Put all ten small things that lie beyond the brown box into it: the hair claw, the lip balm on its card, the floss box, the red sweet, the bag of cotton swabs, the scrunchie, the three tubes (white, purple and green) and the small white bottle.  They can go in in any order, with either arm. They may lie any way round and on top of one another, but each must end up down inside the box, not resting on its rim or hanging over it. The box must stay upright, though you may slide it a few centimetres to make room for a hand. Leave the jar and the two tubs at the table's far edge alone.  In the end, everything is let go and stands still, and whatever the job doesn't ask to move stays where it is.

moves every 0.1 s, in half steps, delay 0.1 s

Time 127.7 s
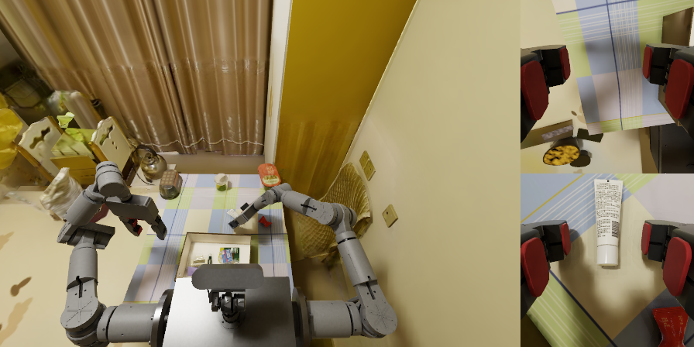C548 R482800429466590528565501576098e569670357 L382757379501600499598499482106e346692345

R501502502500500500491
R501502502500500500491
R501502502500500500491
R500502502500500500491
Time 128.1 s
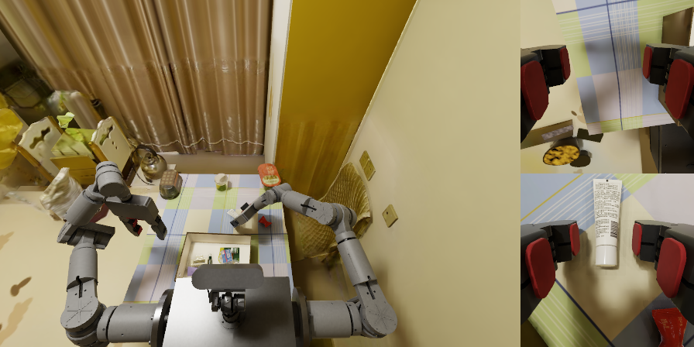C548 R482801429466590528565500576062e569670357 L382757379501600499598499482106e346692345

R500502502500500500491
R500502502500500500491
R500504502500500500491
R500504500500500500491
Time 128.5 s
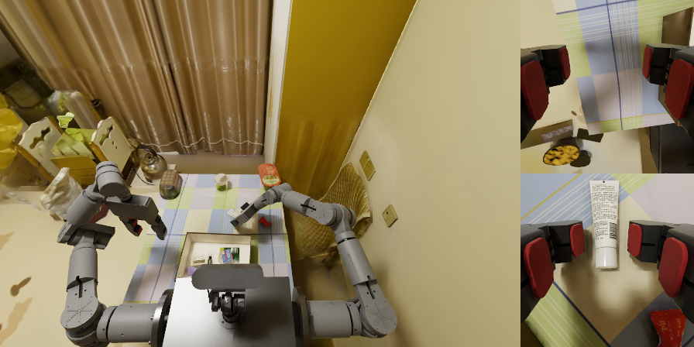C548 R483801430466589529565500576032e569671358 L382757379501600499598499482106e346692345

R500502500500500500491
R500502500500498500491
R500500500500500500494
R500500500500500500496
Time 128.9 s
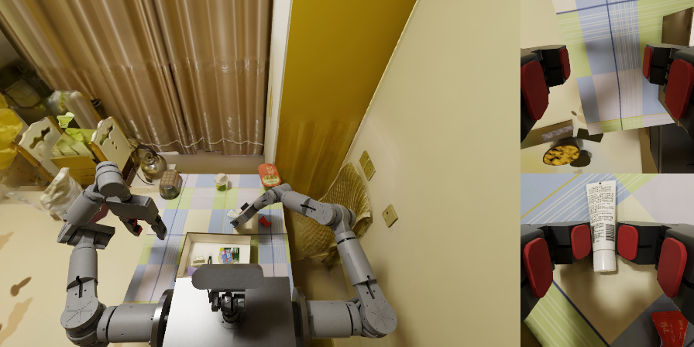C548 R482802429465590528565501576004e569671358 L382757379501600499598499482106e346692345

Re505506505
hold
R501500502500500500505
hold
